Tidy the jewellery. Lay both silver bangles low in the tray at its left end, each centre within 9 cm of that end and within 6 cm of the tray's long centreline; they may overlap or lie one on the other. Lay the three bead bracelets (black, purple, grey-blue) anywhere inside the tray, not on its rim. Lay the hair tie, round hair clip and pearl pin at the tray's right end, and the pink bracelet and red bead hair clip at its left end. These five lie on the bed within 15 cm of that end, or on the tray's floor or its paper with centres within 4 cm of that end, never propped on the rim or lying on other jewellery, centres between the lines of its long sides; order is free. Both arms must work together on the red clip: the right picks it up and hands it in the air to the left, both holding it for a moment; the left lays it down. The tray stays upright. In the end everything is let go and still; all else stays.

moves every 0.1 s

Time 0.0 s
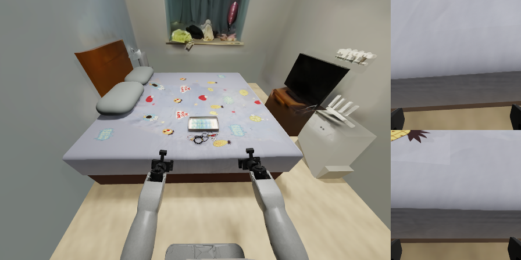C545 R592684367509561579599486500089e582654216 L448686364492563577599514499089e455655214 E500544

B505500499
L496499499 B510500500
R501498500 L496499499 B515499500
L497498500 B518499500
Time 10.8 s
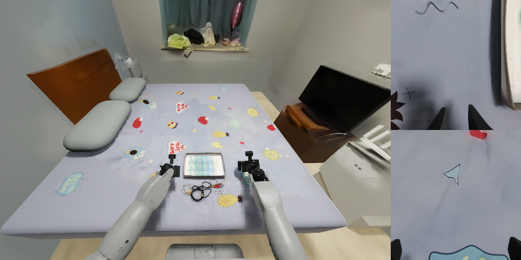C544 R592690364509561579599486499089e580652213 L467690342501591542600498500019e422643221 E500544

R498497500 L504504468480500500500e478457517
L498502483486498504500e496465511
R500503500 L501496489491499500500
R500503500 L509491494494499498500
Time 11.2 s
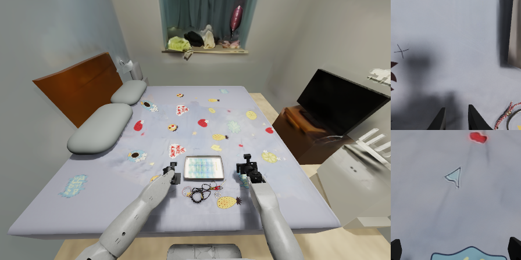C544 R596699365509561579599486500089e585652214 L472704333501597523600499502019e423642225 E500544

R500502500 L506488499495498502500
R500502500 L509491494493499498500
R500504500 L510491493493499498500
R500504499 L504489499495498503500
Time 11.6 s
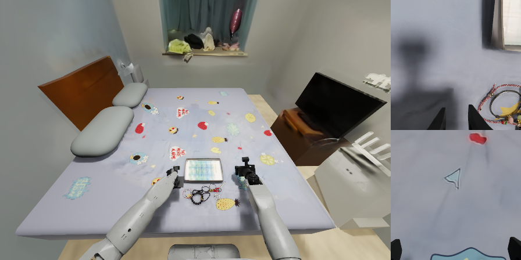C544 R589710362510561579599486499089e575654213 L468714328502599515600498501019e417644225 E500544

R499504499 L505491496494499500500
R500503500 L519489499495500497500
R500504500 L505489500495498502500e426419589
R500506499 L502493494490496503500e417405613
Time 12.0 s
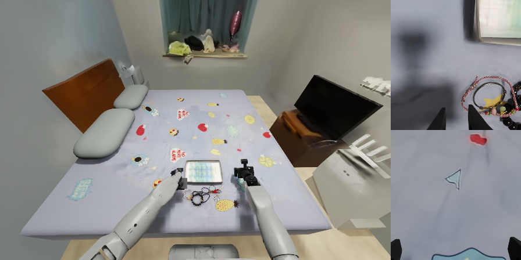C545 R591718362509561579599486500089e579657215 L476722326504599510600496502019e422647228 E500544

R500507499 L498497486492496503500e418409604
R500507499 L480499484496493506500e424415588
R500504499 L474503480498492507500e432423573
L471505478498492507500e442431560
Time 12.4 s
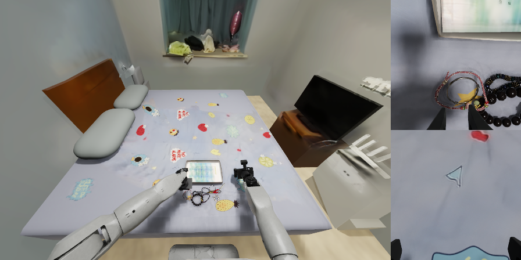C545 R591720362509561579599486500089e578657215 L486721324506599509600494500019e411637244 E500544

L472509478498493506500e453441548
L471510484499493505500e464451538
L473509491501494504500e474462530
L478504500502496503500e482471522
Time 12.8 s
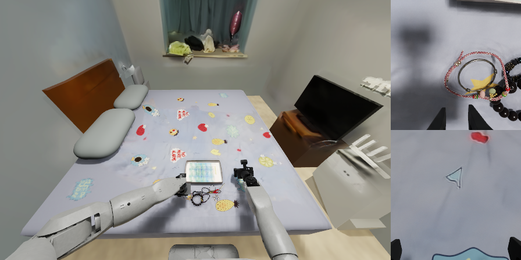C545 R591720362509561579599486500089e578656215 L481726317502600506600498505019e403626253 E500544

L486500507502498502500e492482515
L496498512
L502501509
L503503503
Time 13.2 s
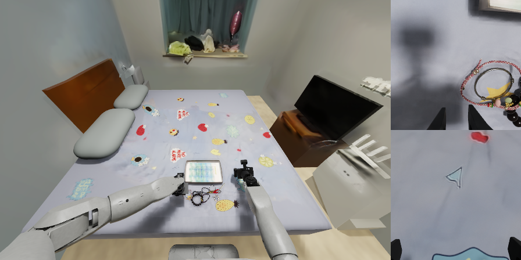C545 R591720362509561579599486500089e578656215 L478727319501600508600499506019e401622256 E500544

L502502501e501495506
Le500494506
L500497504
L500495507
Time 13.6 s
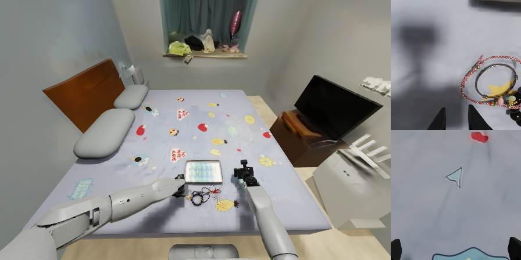C545 R591720362509561579599486500089e578656215 L478728317501600507600499506019e401622257 E500544

L500496506
L501497504
L500497503
L500498502
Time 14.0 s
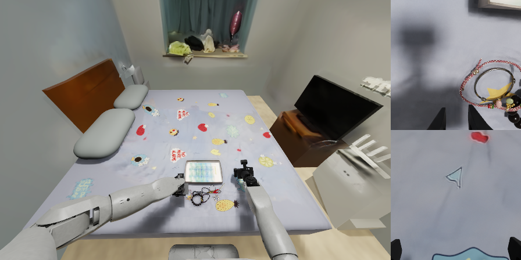C545 R591720362509561579599486500089e578656215 L478728319501600508600499506019e401622258 E500544

hold
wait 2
L502501500500501500500
L505503501500503500500
L506503501500503500500
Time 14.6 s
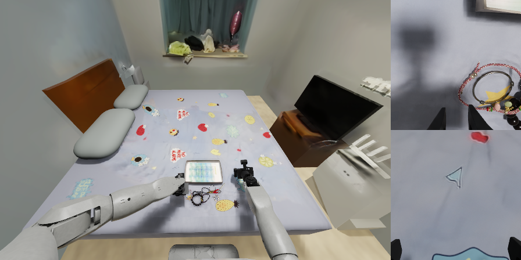C545 R591720362509561579599486500089e578656215 L479728319501600508600498505019e401622258 E500544

L504504500
L502506499e503495509
L499507498e502494510
L499504502
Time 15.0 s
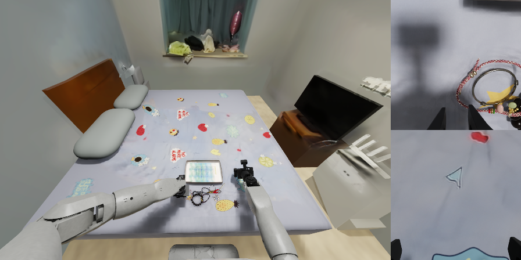C545 R591720362509561579599486500089e578656215 L479732318501600508600499503019e403621261 E500544

L501503505
L501504502
L501506499
L501507498
